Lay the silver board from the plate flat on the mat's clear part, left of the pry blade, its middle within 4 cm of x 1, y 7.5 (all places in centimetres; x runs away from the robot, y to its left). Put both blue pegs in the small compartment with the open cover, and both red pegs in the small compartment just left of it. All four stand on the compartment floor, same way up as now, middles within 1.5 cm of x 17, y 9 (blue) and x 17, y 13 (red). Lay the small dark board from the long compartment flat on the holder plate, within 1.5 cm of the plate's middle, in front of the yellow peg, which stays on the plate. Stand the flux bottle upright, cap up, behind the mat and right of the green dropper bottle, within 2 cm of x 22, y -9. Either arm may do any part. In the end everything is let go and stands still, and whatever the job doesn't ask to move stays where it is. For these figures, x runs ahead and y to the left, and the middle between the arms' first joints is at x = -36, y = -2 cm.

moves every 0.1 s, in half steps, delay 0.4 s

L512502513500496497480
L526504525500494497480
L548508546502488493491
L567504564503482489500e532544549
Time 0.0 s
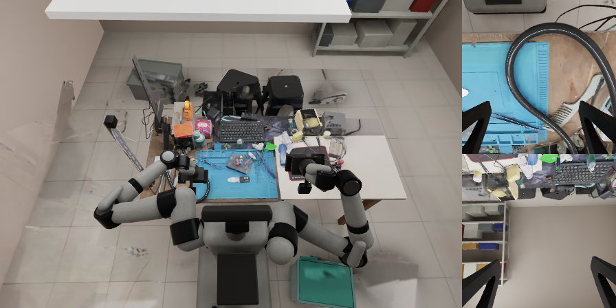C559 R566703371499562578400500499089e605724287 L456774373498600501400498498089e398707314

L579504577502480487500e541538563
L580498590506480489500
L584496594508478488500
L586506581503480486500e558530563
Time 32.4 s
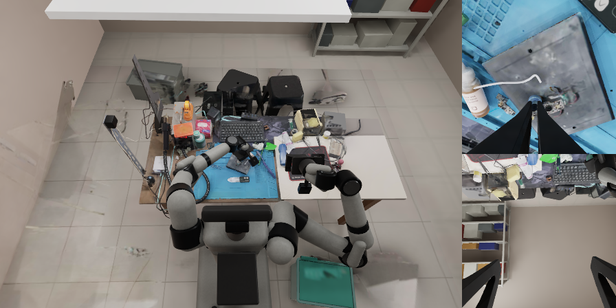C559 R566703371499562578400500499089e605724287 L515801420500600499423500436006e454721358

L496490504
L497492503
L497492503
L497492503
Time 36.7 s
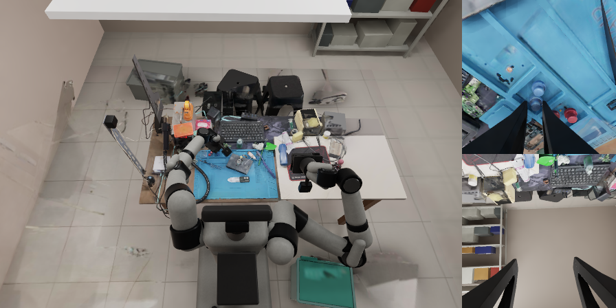C559 R567710376493564576400496494039e605727289 L479804434501600499431500428015e445717357

R510574570498480518500 L418440434504512507500
R496572566496480520500e453566570 L403446421502512509500
R480572567496478522500e479528539 L403442421507512507500
R459576559483502511500 L410436423508514506500
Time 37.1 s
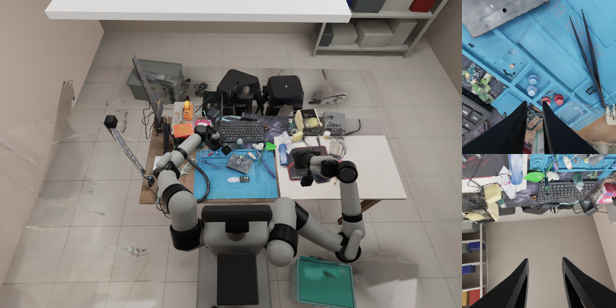C559 R570730389475568569403485480033e602736295 L477790429501600501426502433015e433711352

R440588553466524499500 L413438423507516505500e430430415
R429578547461534493500e553424530 L423448435504514504500e448442423
R431574531459534488500e542424546 L436458445504510504500
R425562528465532489500 L455468463504506504500
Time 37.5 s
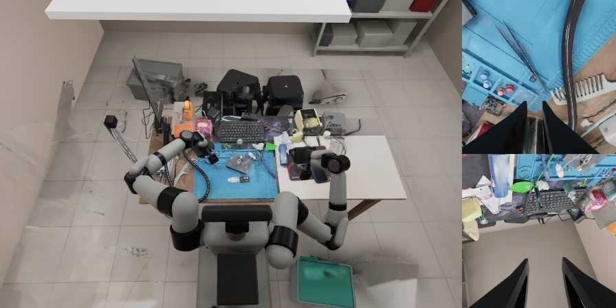C559 R567747402461569561408472473033e598742306 L460780410498600504419500442015e415698339

R417554528466530490500 L468474475503506503500
R417546533471532492500 L478482488
R411542536472532493500 L486488491504502502500
R405548536470532495500 L493490498
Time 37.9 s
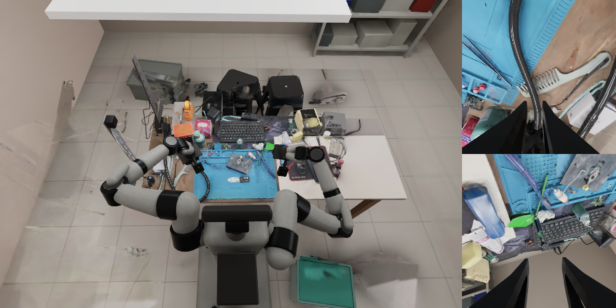C559 R550765409478587545404473505033e601735316 L448772398496600505414499449015e406688326

R400552533469530496500 L497492503
R401550531469530496500e413502580 L497494506
R403550527469530496500e412486579 L497494506
R431542526476524495500 L498494504
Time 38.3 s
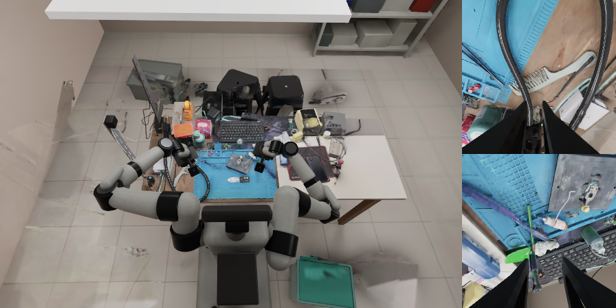C559 R533778414493596526407484533033e590737331 L446770395496600507413500450015e404685323

R448540521483518496500 L497494506
R468538510490508498500 L498496504
R480538502e489476521
R490528501e506466519
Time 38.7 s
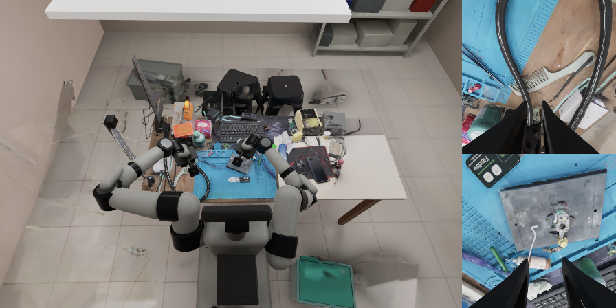C559 R515790419499600505416496554033e574739344 L446770395496600507413500450015e404684322

R503514506
R508502509
R504502504
hold
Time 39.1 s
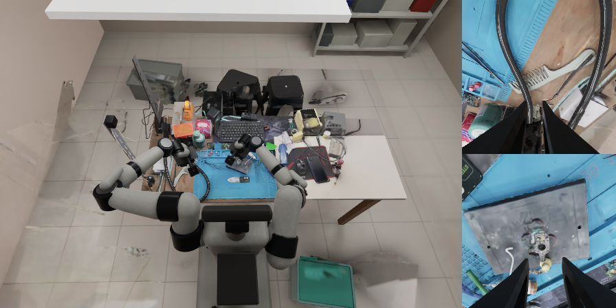C559 R510799419500600500417500556033e567738348 L446769396496600508413500451015e404684322

hold
hold
hold
R503506497
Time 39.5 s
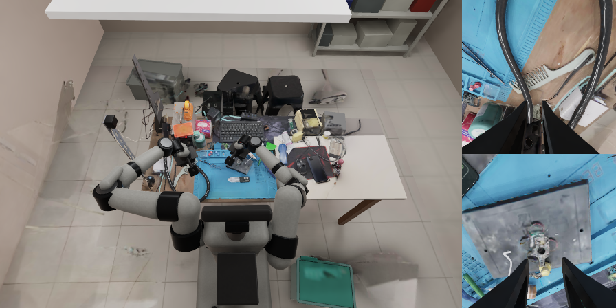C559 R511799420500600500418500557033e568736349 L446769396496600508413500451015e404684322

R506514495
R506518495
R503518494e508480506
R500520494e507476510
R504514499
R503506506
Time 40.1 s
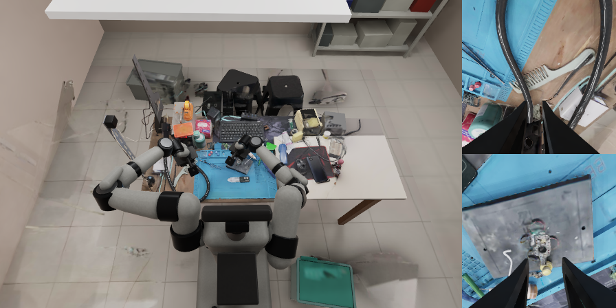C559 R511799421500600501418499557033e568735349 L446769396496600508413500451015e404684322

R500510500
R499508499e501490504
R499504499e501488504
R500504497
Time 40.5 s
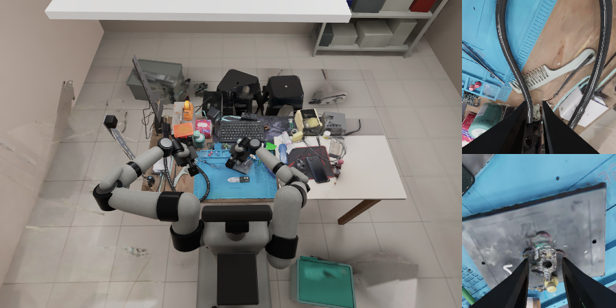C559 R511804419500600500418500557033e568733350 L446769396496600508413500451015e404684322

hold
R502504496
R499504496
R500504497
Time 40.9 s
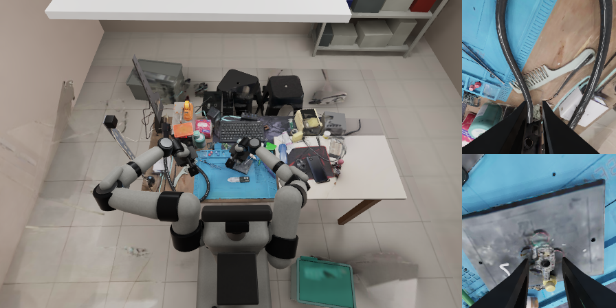C559 R511804420500600501418499557033e568732351 L446769396496600508413500451015e404684322

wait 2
R500502497500500500479
R500500500500500500479
R501500499500500500489
R501502499500500500494
R500500500500500500494
R499500499500500500494
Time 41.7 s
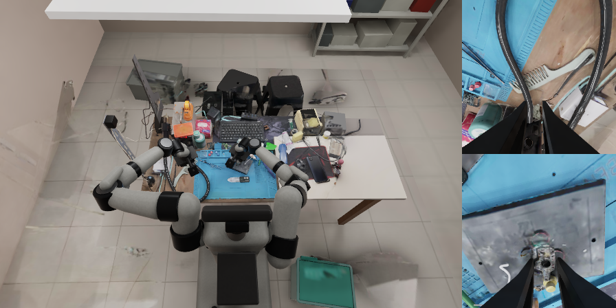C559 R511804420500600501418499557020e568732351 L446769396496600508413500451015e404684322

R499500499500500500504
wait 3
R500490500
R501478499
R501472501
R498472504
R500476506e508470512
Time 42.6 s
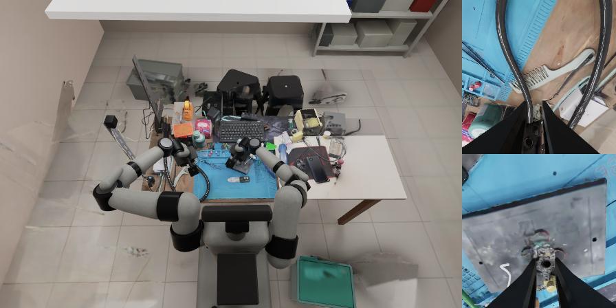C559 R511804420500600501418499557018e569732351 L446769396496600508413500451015e404684322

R498478507e507466513
R501480513
R507490513
R504496507
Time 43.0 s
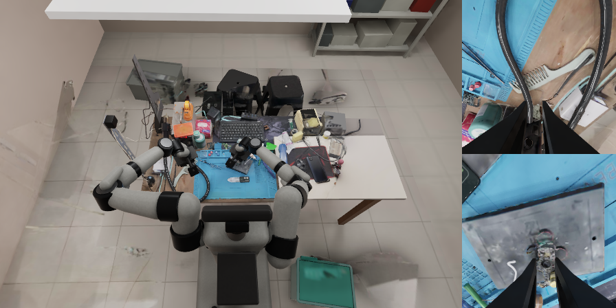C559 R511801418500600499418500558018e570731351 L446769396496600508413500451015e404684322

R500494506
R500494506
R500494506
R500496503
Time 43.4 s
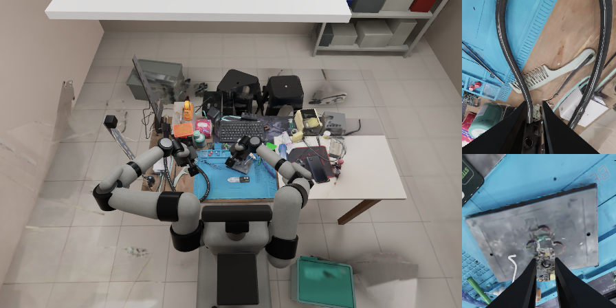C559 R511800419500600500418500557018e571727352 L446769396496600508413500451015e404684322

hold
hold
hold
R486498488
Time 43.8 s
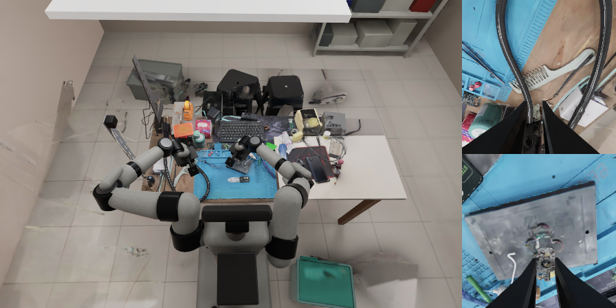C559 R511799419500600501418500557018e571727352 L446769396496600508413500451015e404684322

R471498475
R444500451
R429502438
R418504423e483506499
R414502422e479504503
R419496433
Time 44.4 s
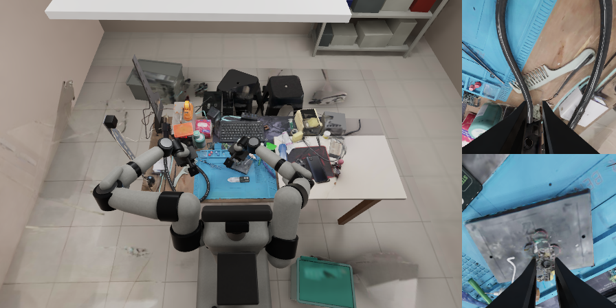C559 R508798417500600502419499558018e571727352 L446769396496600508413500451015e404684322

R423490446
R446508460
R463526463e477504505
R481532479e483498505
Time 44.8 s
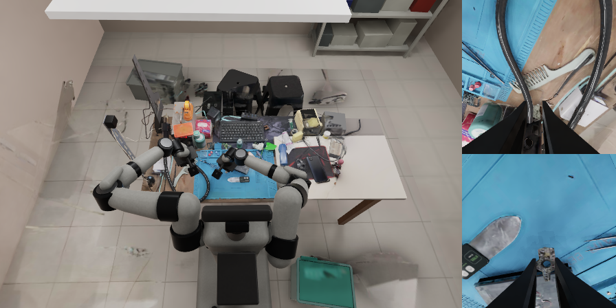C559 R491800400500600500418500558018e567730351 L446769396496600508413500451015e404684322

R493532495
R496520504
R493512498
R493506498
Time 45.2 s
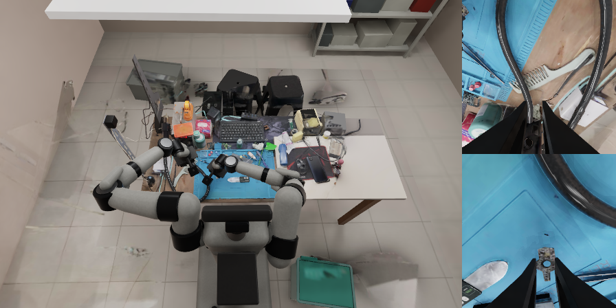C559 R483804393500600500418500557018e563731352 L446769396496600508413500451015e404684322

R497504500e496494504
R497502500e496494504
R497500497
R497502497
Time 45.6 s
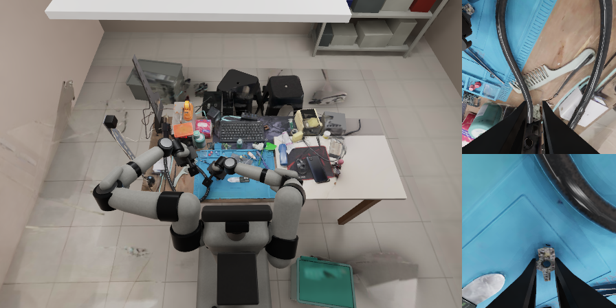C559 R483806394500600501418500558018e562732352 L446769396496600508413500451015e404684322

R496502496
R496500498
hold
hold
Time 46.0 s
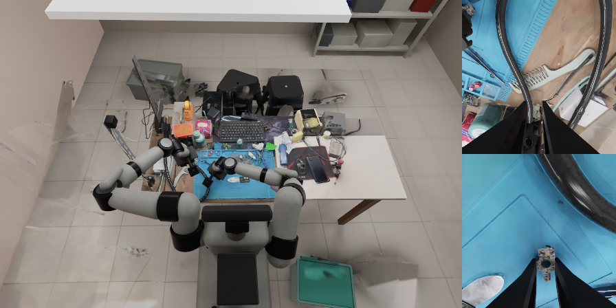C559 R483807394500600501418499557018e562731352 L446769396496600508413500451015e404684322

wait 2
R501500499500500500514
R500500500500500500506
R501478499
R503456500
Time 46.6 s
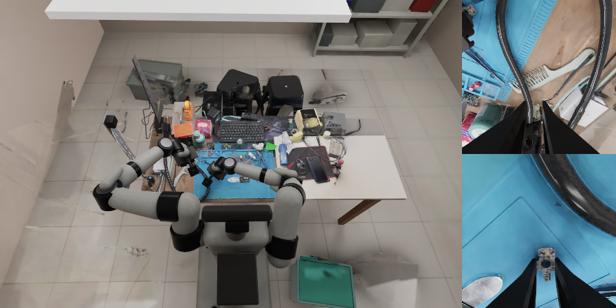C559 R483807394500600501418499557018e561731352 L446769396496600508413500451015e404684322

R512448510500510503500
R523454519498522507500e530470505
R541472527497540511500e538480494
R547480536497550514500
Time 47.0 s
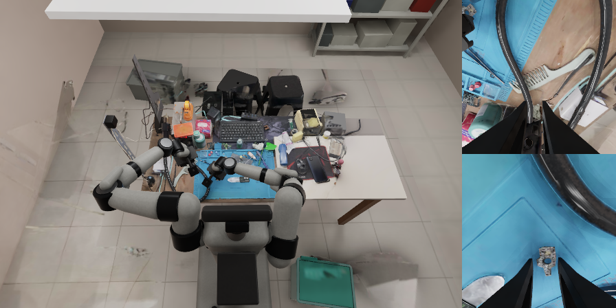C559 R483804393500600500418500557024e563730353 L446769396496600508413500451015e404684322

R550490533494554517500
R553500528492554518500
R553502528492554518500
R553500530495554518500
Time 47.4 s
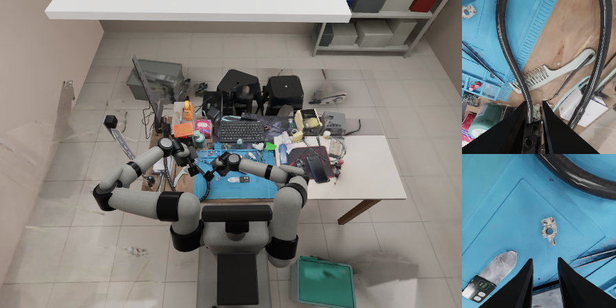C559 R488797397494600499431497572024e568727352 L446769396496600508413500451015e404684322

R550498527495552518500
R551500526494552517500
R553500528494554517500
R551500529492554518500
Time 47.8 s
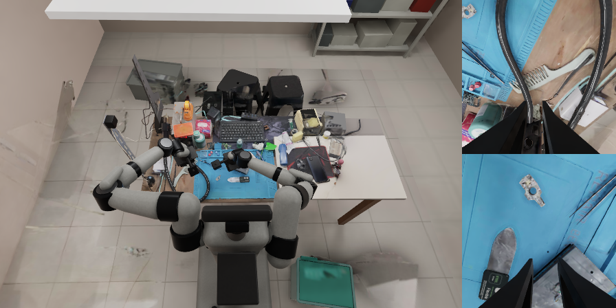C559 R499796405479598500470494595024e575731347 L446769396496600508413500451015e404684322

R550500527492554518500
R550500527494554517500
R548500526495552518500
R547500527494552520500
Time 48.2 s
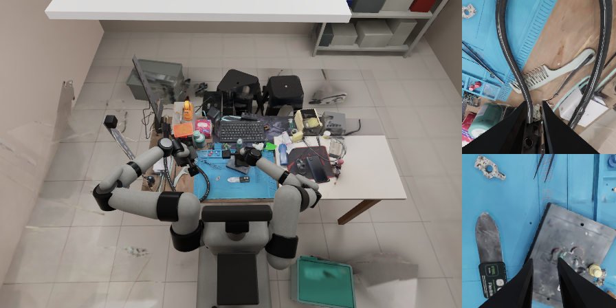C559 R508796410469595505504496600024e579736341 L446769396496600508413500451015e404684322

R544498527494552520500
R541498527494552520500
R540500526495554518500
R537502526494554517500
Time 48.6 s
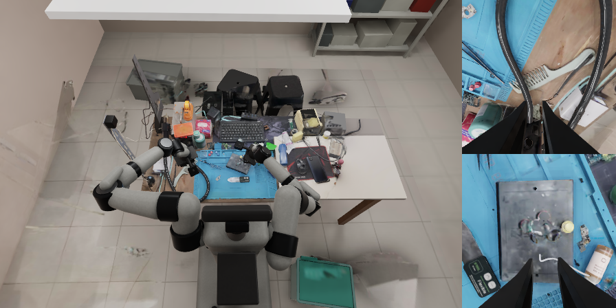C559 R522796417461591516546505589024e578745335 L446769396496600508413500451015e404684322

R522508518495536515500
R515514513498520510500
R513520505498510504500
R508518503
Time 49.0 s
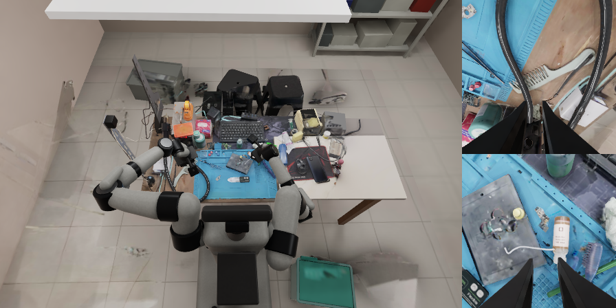C559 R531796423459587526572514568024e573752331 L446769396496600508413500451015e404684322

R505506506
R507500505
R507498505
R507498505
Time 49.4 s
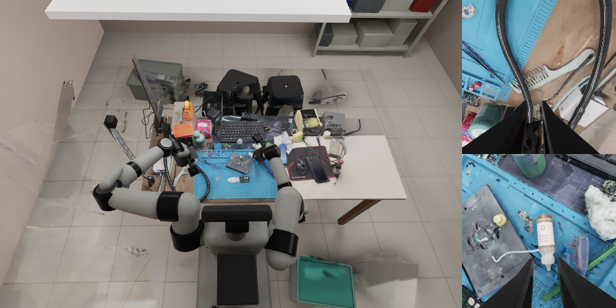C559 R533799424457585530579520558024e568756330 L446769396496600508413500451015e404684322

R507498505
R507498505
R506500503
hold
hold
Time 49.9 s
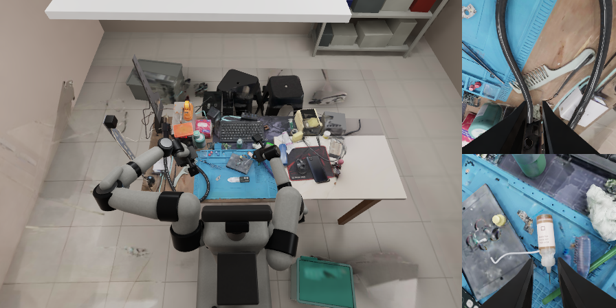C559 R533799425457585530580520557024e568756330 L446769396496600508413500451015e404684322

hold
hold
R499506499
R497514497
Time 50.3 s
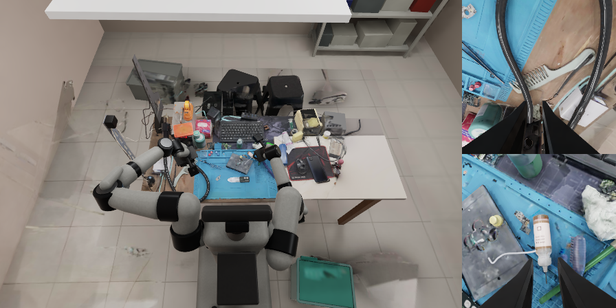C559 R534799425457585531580519557024e568756330 L446769396496600508413500451015e404684322

R494518497500500497500
R494518497
R494514497
R492514497
R494512497
R496504498
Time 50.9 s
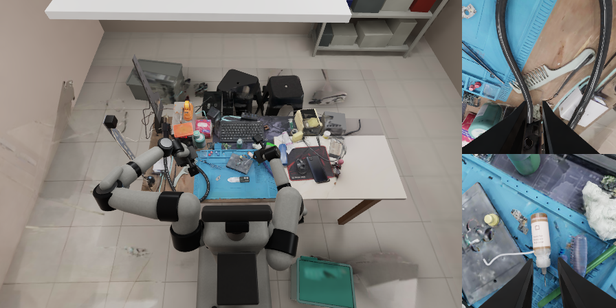C559 R534801425459585532581518556024e567757329 L446769396496600508413500451015e404684322

R496502498
hold
hold
hold
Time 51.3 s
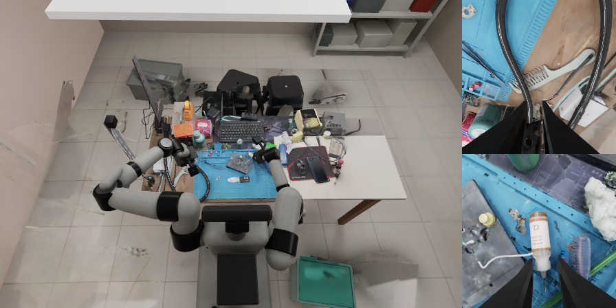C559 R533803425459585532581518556024e566758329 L446769396496600508413500451015e404684322

R496500498
hold
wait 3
R500500500499500499483
R500500500499502499483
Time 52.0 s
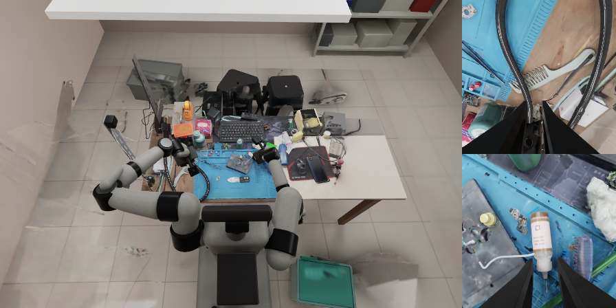C559 R533803425459585531580518557024e566758329 L446769396496600508413500451015e404684322

R500500500500502500493
R501500499500500500494
R501498501500500500494
R501498501500500500494
hold
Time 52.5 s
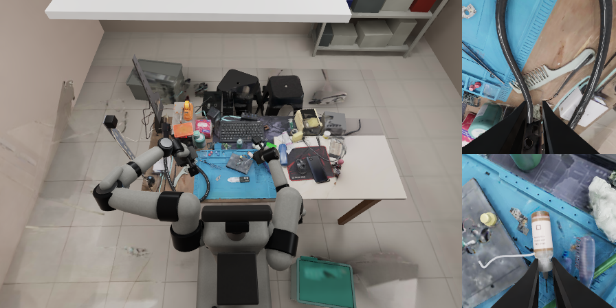C559 R532804425459586531580518557013e566758329 L446769396496600508413500451015e404684322

hold
R501486499
R501470499
R501466499
R499466501
R496476498
R497484500
R494490500
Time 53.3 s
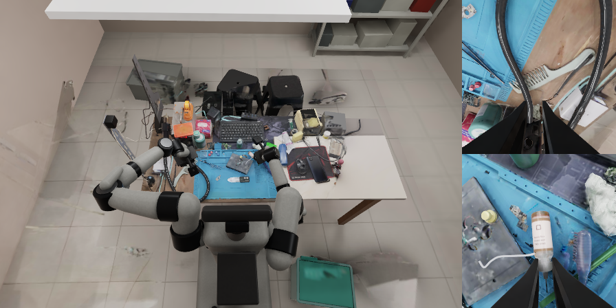C559 R534800424460586531581518555013e567757329 L446769396496600508413500451015e404684322

R494492500
R496494498
R496496498
R496496498
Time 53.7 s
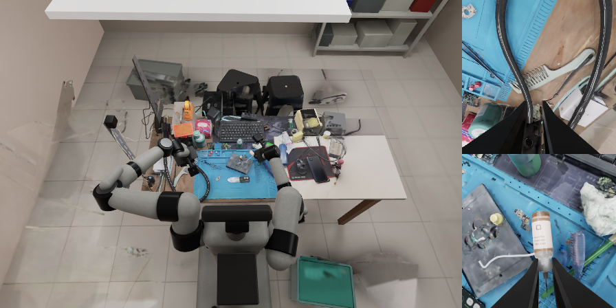C559 R534798424460586531581518555013e568756330 L446769396496600508413500451015e404684322

R497496500
hold
hold
hold
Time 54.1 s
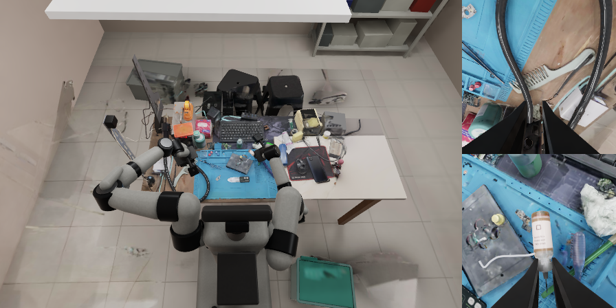C559 R533797424460586531581518556013e568756330 L446769396496600508413500451015e404684322

hold
R497496506509482486490
R494492511515464472490
R498488518520456465490
R509486524523458466490
R509492522520458465490
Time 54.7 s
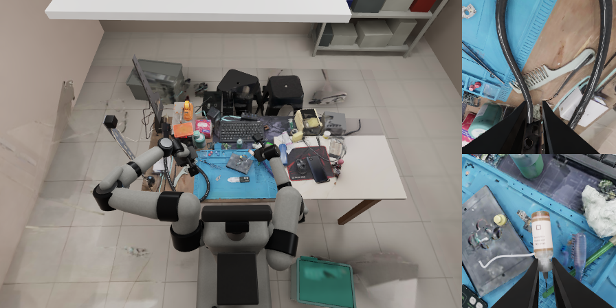C559 R532797424461587530579515560013e570754331 L446769396496600508413500451015e404684322

R505496517518458464490
R505490520520458465490
R506488521521458467490
R509490522520460465490
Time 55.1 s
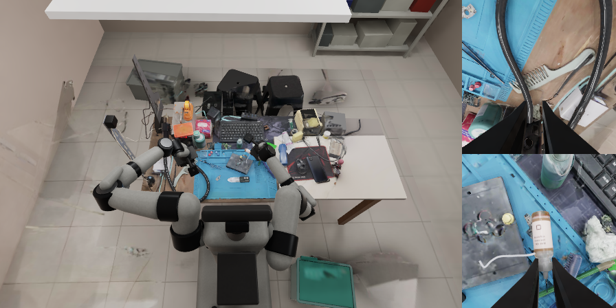C559 R529794427471590532555488583013e577746334 L446769396496600508413500451015e404684322

R505492520520458465490
R502490523520458465490
R505488523521458467490
R503488521521458467490
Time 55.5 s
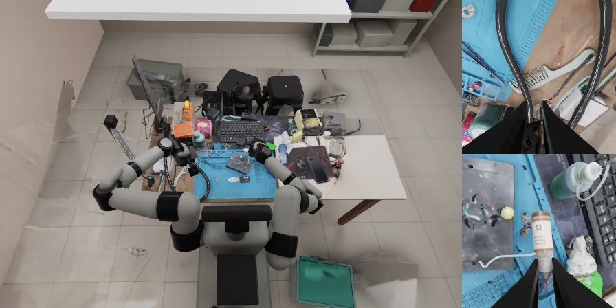C559 R528792430482591537521466592013e582738338 L446769396496600508413500451015e404684322

R503488521521458467490
R500488524521458467490
R500486524523458466490
R499486523523458466490
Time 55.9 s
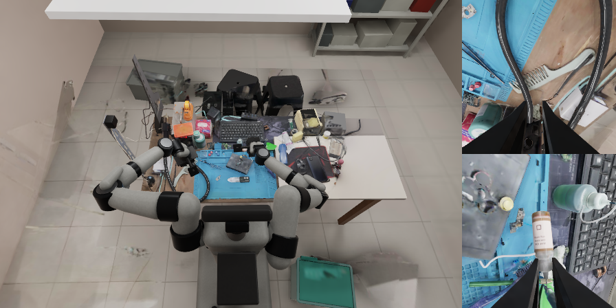C559 R526791432490589545482454587013e585730341 L446769396496600508413500451015e404684322

R499488523521458467490
R499488523520458468490e501484507
R499486523521456467490e501486504
R498490521520456468490
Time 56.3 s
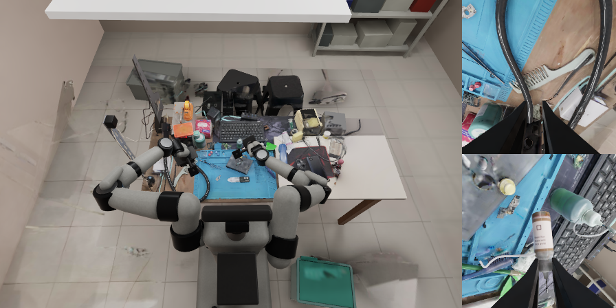C559 R525789435495583555445451568013e585724343 L446769396496600508413500451015e404684322

R499490520518458467490
R498490521521458467490
R494488520521456467490
R494492517518456467490
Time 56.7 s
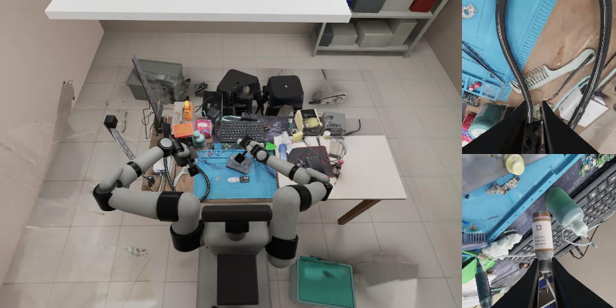C559 R523786439494577564420458543013e586721344 L446769396496600508413500451015e404684322

R491494517520456468490
R491498517517464474490e493498507
R492506512512470478490e491504505
R493518510506484489490
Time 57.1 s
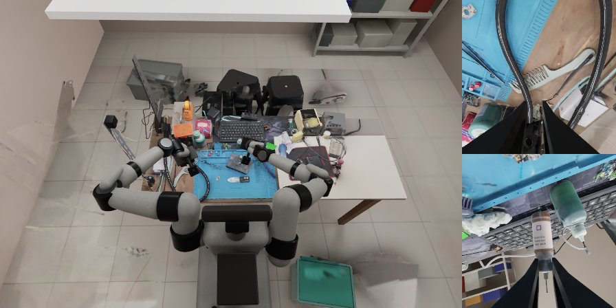C559 R523785442490568573402480506013e585715347 L446769396496600508413500451015e404684322

R498534507
R496540504
R496542498
R497528500
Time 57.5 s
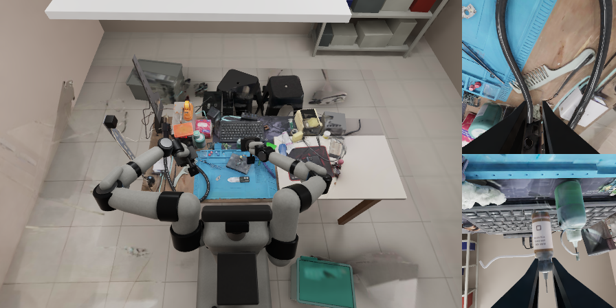C559 R521785444485563576401495485013e583714348 L446769396496600508413500451015e404684322

R499520501
R497510503
R500504503
R498500504
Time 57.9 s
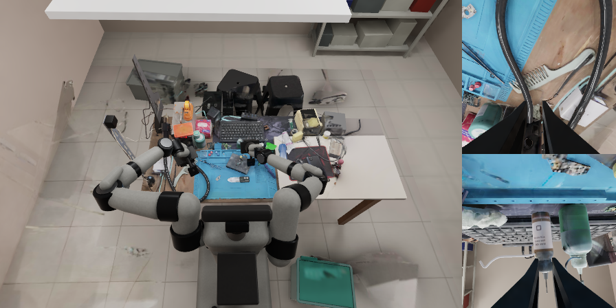C559 R521792444485563576401496484013e581718349 L446769396496600508413500451015e404684322

R500500506
R500502503
hold
hold
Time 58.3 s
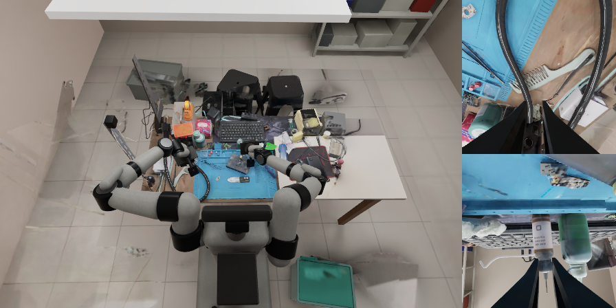C559 R521794444485564576401496484013e580719349 L446769396496600508413500451015e404684322

hold
hold
hold
hold
R500500500500500500514
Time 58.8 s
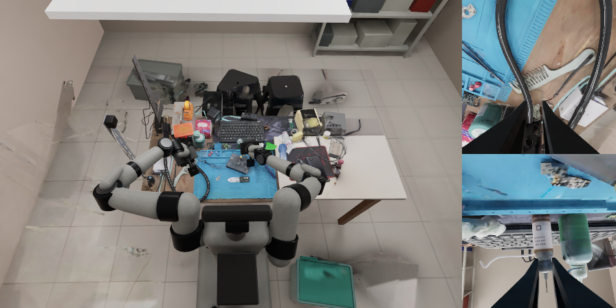C559 R521794444485563576401496484013e580719349 L446769396496600508413500451015e404684322

R501498501500500500509
R501498501500500500507
hold
R503488486
R507478472
R507482466494502500500
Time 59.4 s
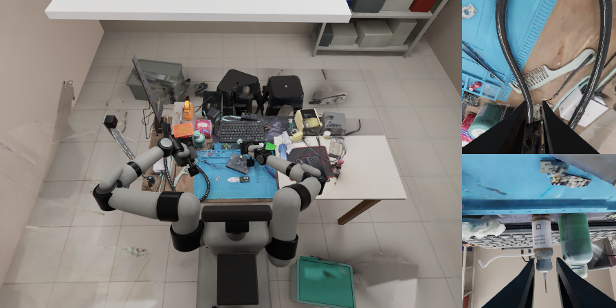C559 R521794444485563576401496484021e580719348 L446769396496600508413500451015e404684322

R507492469489506500500
R502502473470516500500
R498510474457522501500
R491506484456522502500
